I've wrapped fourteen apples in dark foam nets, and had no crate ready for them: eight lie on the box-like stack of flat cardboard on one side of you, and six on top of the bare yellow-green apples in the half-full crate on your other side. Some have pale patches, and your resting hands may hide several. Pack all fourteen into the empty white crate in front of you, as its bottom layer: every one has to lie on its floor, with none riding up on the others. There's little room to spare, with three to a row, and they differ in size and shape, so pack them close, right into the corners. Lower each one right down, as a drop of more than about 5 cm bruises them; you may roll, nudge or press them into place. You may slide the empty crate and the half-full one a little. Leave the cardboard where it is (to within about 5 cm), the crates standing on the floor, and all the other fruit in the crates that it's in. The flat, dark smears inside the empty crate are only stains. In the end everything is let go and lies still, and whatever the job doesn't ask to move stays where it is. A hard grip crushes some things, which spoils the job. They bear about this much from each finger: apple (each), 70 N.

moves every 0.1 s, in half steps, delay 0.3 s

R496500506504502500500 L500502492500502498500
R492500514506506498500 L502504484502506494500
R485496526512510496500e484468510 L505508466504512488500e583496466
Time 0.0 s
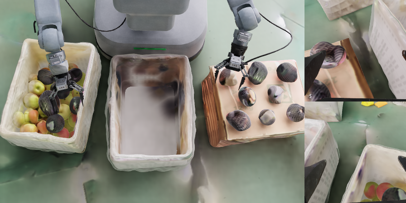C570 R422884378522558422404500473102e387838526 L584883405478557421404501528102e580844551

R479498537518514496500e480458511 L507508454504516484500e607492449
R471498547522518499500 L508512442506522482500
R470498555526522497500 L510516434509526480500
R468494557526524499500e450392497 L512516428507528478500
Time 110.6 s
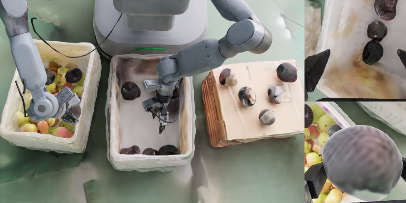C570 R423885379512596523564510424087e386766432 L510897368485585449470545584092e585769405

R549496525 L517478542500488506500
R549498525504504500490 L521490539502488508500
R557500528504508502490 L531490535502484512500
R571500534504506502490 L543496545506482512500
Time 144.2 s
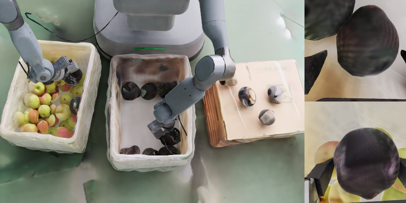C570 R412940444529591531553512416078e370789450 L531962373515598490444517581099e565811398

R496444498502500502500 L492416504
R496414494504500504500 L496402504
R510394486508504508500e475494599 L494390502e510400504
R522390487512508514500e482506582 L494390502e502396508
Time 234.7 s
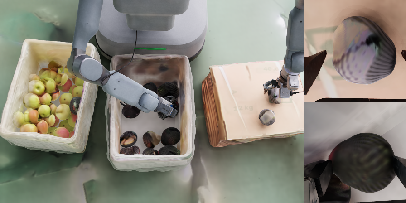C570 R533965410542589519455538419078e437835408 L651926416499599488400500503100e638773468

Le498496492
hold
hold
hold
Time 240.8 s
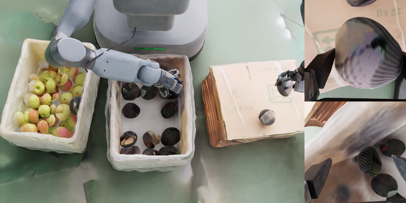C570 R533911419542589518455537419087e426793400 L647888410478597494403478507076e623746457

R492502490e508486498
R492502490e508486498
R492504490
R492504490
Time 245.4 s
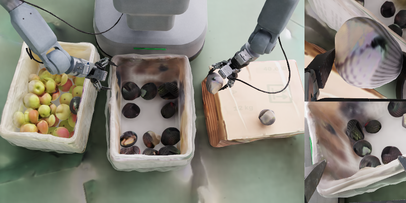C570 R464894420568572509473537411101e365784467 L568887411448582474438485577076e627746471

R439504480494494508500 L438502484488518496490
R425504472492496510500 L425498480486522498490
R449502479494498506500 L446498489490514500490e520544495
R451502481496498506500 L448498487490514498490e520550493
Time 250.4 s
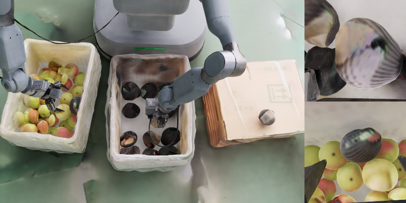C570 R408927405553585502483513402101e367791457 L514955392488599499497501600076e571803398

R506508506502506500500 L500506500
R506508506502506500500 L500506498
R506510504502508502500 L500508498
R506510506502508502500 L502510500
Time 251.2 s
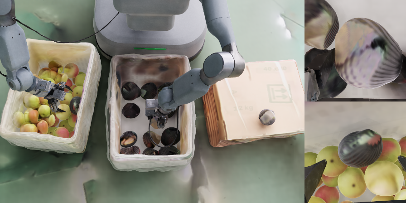C570 R411930405552586499474514405101e367792458 L514958392488599499496501600076e570805398

R506508508502506502500 L502508500
R508506508502504500500 L502508500
R506510504502506500500 L500508498
R508512506502506500500 L500510500
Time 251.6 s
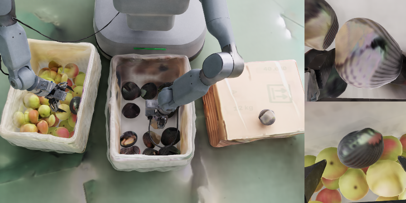C570 R411932405551586497469515406101e367792458 L514959392488599499496501600076e570806398

R506508504 L502506500
R506506502 L502506500
R506508500 L502508500
R506510500 L502510500
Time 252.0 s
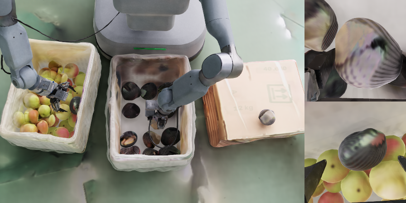C570 R413933406551586495465515407101e367793458 L514960392488599499496501600076e570808398

R504510500 L502510500
R504510500 L500510500
R504510500 L500510500
R504510500 L502510500
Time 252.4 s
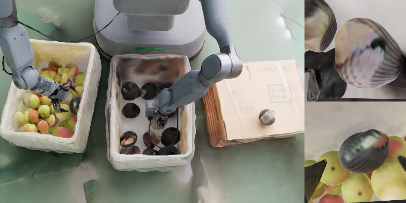C570 R414935406551586496465516408101e367793456 L514962392488599499496501600076e569809398

R506510500 L502510498
R504508498 L502510500
R504508500 L500510500
R504510498e500510500 L502512500
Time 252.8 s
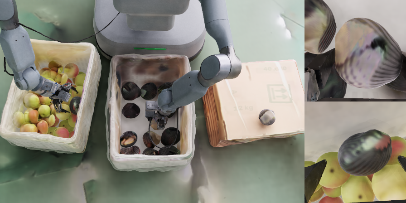C570 R415937406551586496465516408101e368794454 L514963392488599499496501600076e569810398

R504508500 L502508498
R502506500 L502508500
R500508502 L500510500
R502512500 L502514500
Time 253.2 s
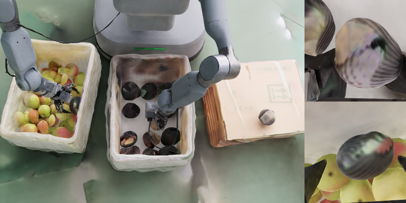C570 R416938406551586495465516407101e368795453 L514965392488599499496501600076e568812399

R506510500 L502514500
R506510500 L502512498
R506510500 L500512500
R506510500 L502512498
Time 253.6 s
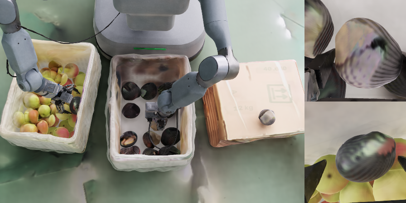C570 R417940406551586496465516408101e369796452 L514967392488599499496501600076e567814399

R504510500 L502514500
R504510498 L502512498
R504510498 L502510498
R506510498 L504508494
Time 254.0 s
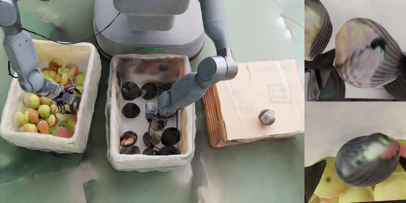C570 R418942406551586496465516408101e370797451 L514970392488599499496501600076e567815399

R506512500 L506506494
R504508500 L506504492
R502506500 L506504494
L504504494
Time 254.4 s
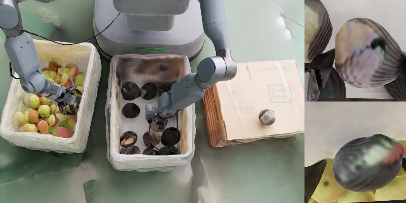C570 R419944405551586496465516408101e370799449 L514971392488599499496501600076e566817399

L504506496
L502508498
L502510500
L502512500
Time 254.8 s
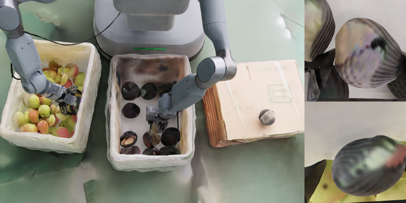C570 R420945406551586496465516408101e371799448 L515972390488599499496501600076e566817400

L502512500
L502510500
L502510500
L500500500
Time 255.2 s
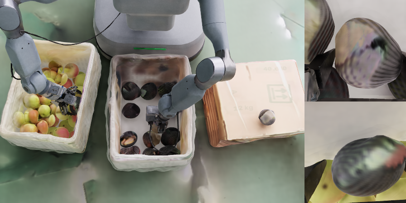C570 R420945405551586496465516408101e371799448 L515974390488599499496501600076e566819400

hold
hold
hold
hold
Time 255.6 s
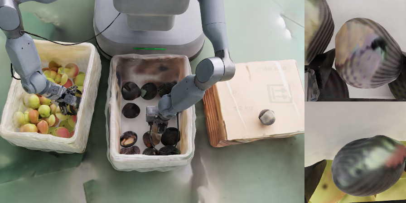C570 R420945405551586496465516408101e371799448 L515974390488599499496500600077e565819400

R494500498
R488500496500500502500
R490500496
R496498500
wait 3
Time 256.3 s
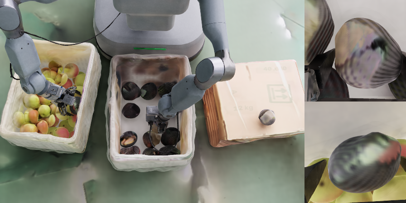C570 R418945405550586495465515408101e371799448 L515974390488599499497501600076e565819400

hold
R496496502500500500494 L500500500500500500514
R494492502500500500494 L500500500500500500510
R494494502500502500488 L502500500500500500508
R498498502500500500488
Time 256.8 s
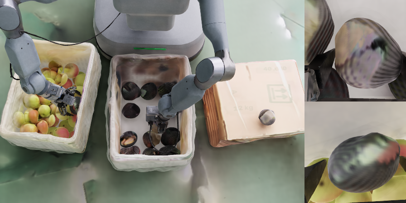C570 R418945405550586495465515408101e371799448 L515974390488599499497501600077e565819400

R500500502500500500488
R500500500500500500488
R500500498500500500488
R500500498500500500488
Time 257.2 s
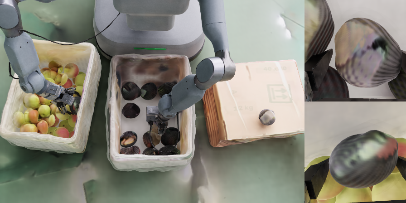C570 R417944405550586495465515408087e370798449 L515974390488599499497501600085e565819400

R500500498500500500494
R500500498500500500494
R500496500500500500494 L500480500
R498494500500500500504 L502460500
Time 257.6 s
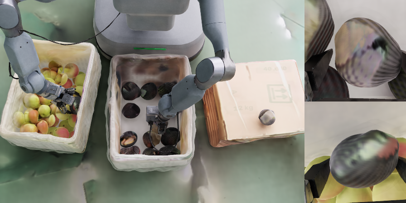C570 R417944405550586495465515408085e370798449 L515974390488599499497501600085e566819400

R498488498 L500438500
R498486500 L498428504
R498486500 L496428504
R498480502 L490428508
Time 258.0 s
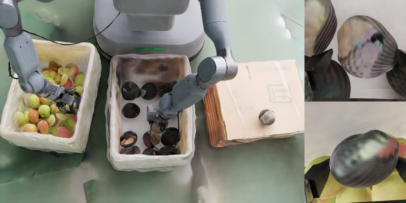C570 R417943405550587495465515408085e370798450 L516969390488599499497501600085e567814399

R498474504 L486426510
R498470502 L482426512
R498440500 L480414513
R496408500502498498500 L476400517
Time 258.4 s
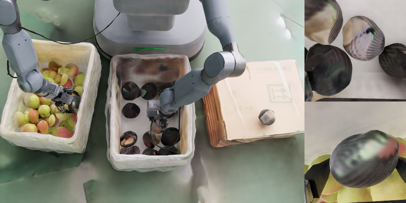C570 R416940405550587495465515408085e369796453 L516955391488599499497501600085e571803398

R512388492504494492500 L472392517
R526384489508490490500e486494562 L472392517
R530382487508488490500e491502550 L474392517498500500500
R530382483506490490500 L474392517e488406516
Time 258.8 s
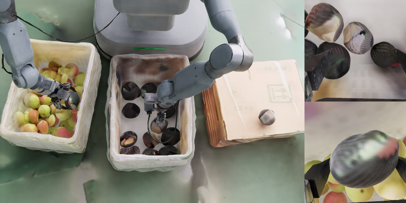C570 R415927406550586498466518408085e366792462 L513938393489599499496501600085e574790398

R524402489506492490500 L478424515e474420513
R524422489504492490500 L490458506
R512446492502496496500 L500480506
R508458494502496496500 L498482506e480470505
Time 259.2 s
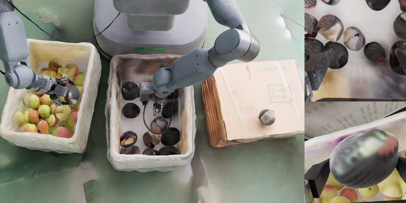C570 R419905405555583509474527407085e364791471 L507917396488599498496502600085e575774401

R510464496 L496484504e476468505
R506478496 L498492502
R506480496500498498500
R504480500
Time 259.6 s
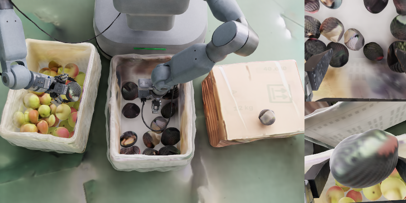C570 R422895405558581513478530407085e364790472 L506912397488599498496502600085e572767402

R504480496
R504482496500498498500 Le486490502
R504484500 Le486490502
R504486498
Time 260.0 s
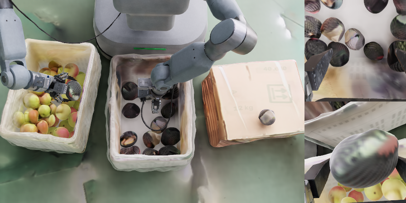C570 R422891404558580514479531407085e364790472 L506911397489599497496502600085e570765402

R504484496500500498500
R504486498
R504490498
R502494498
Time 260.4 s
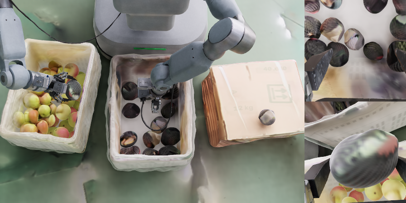C570 R423889404558580515481532407085e364789473 L506911397489599498496502600085e569764403

R502496498
R502496498
R502496500
hold
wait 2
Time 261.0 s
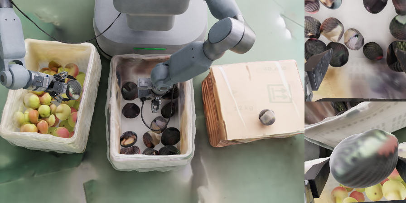C570 R423888404559579515481532407085e364789473 L506911397489599498496502600085e569764403

hold
R514498500500496500490 L512490500
R528496503498494502490 L522482501502500498500
R552492503496492502490 L540470501504500500500
R568488506492490504490 L552464499
R558490506494490504490 L546472499502500500500
R560490508494488502490 L546478501502502502500
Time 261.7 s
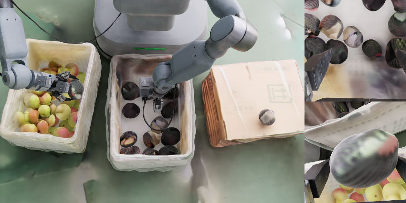C570 R427887404558580516482531407085e364789472 L509909398489599499496500600085e571761404

R564492506494490504490 L558478498502502504500e537464531
R576488510492488504490 L570476494502500504500e543462537
R556490510494490502490 L550482495
R556494510494490502490 L550488495500500504505
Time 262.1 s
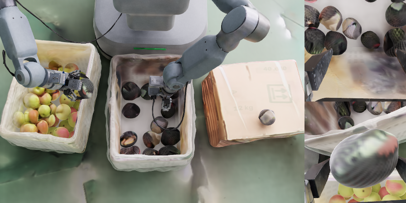C570 R438885405555582515487527404085e364788470 L519903398487599501498498600085e579755409

R564496506494490504490 L560492494500500508505
R578494512494486504490 L576492490500498508500
R554498509496490504490e507504470 L554494493
R552500509496490504490e509508468 L552494493500500506500
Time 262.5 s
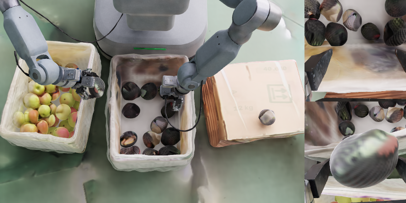C570 R450884406553584514492521403085e365787466 L530900396484599502499498600088e587750415

R564502508494490504490 L562494492498502508500
R578502512492486504490 L578494486498498508500
R554502511494490502490 L552494489500498506500e551508535
R552502509496490504490 L554494487498498506506e551510537
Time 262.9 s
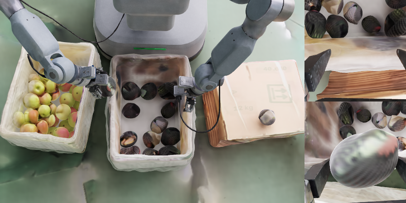C570 R462883407549586514498518402085e367786458 L541899396478598502500497600090e597749422

R562504508494490506490 L562492486498500508506
R578502512492486504490 L578494484498498508505
R554502511496490502490 L556496486498498506500
R548508507496490504490e537480445 L556496488498498506500
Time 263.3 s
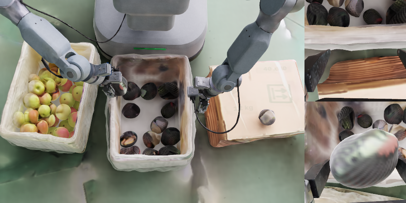C570 R474883408546588514505513401085e371785448 L553897394473596502500498600093e608750430

R552516503494488506490e548476435 L564492486498500508500
R560518508494486506490 L580494484498498508500e551522547
R540514507496492504490 L556496486e537520535
R530526505496490504490 L554496485498498504505
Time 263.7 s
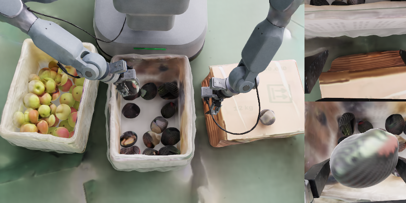C570 R488885409542590513513508401085e379782435 L566896393467594502500498600096e616751438

R530540503494488504490e549486449 L564494488498502506505
R534550505494488504490e562484442 L582498486
R516536502498492504490 L558498488498498502500
R508546500498492504490 L556498490e523518525
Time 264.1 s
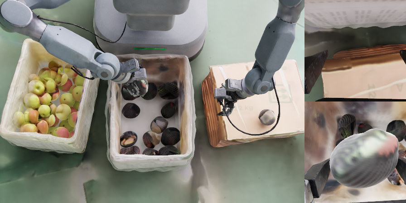C570 R495888411539591513519506402085e386781426 L576895391463593501501499600098e622754444

R506564498496490506490 L568500492e525522529
R506578504496488506490e553516455 L580502490
R504554502498492504490e545500467 L558500490
R500556500498492504490 L558502494496498496500
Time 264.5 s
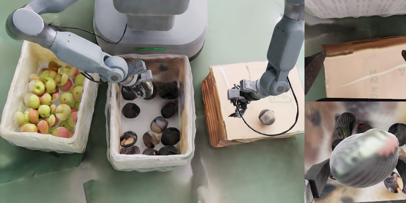C570 R499897411536592513526503403085e395780418 L588895390461592501501499600100e626757448

R504566498496490504490 L568502494
R504580502496488506490 L580504496498500496500
R504556502498492504490 L560504494
R504556500498492504490 L558504496498498496500e514516514
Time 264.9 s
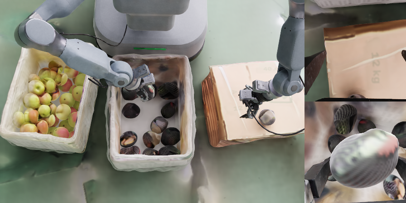C570 R500909411533594513532502405085e403783411 L600895389462592500501501600100e629759452

R504568496496490504490e549530473 L568506500498498496500e516520516
R504580502496488506490e555538471 L578504494498498494500
R500556500498490506490 L558502494
R502556500498492504490 L556508496
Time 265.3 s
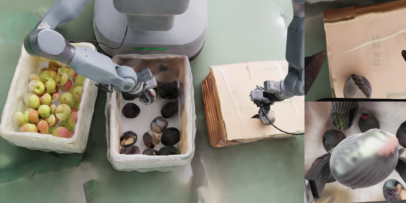C570 R502923412529595513539501408085e412790406 L614896389464593499501502600100e631762454

R506568498496490504490 L564514498498500498500
R504576504498488506490 L574518496e516538508
R504556500498490504490 L556512498e516534508
R502546496498492502490e516540498 L544512493
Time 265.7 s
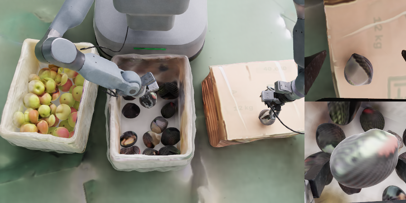C570 R502935412525596513546500411085e420797402 L626897388466594498501502600100e632765454

R500544498498494502490e510542502 L540514493
R504540502500494502490 L538516497
R506532500498494502490 L532514499e510528504
R504528498 L526510497e512528508
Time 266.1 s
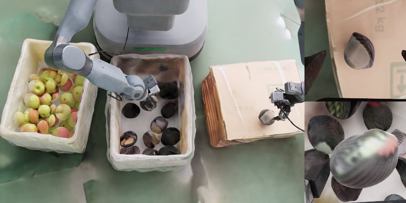C570 R503945412522597514551500414085e425804401 L635899388466594498501503600100e634771455

R498522502498496502490e500526504 L520508497
R500518500e496526506 L516506496
R502514500 L514508498
R502514498 L512508498498500500500
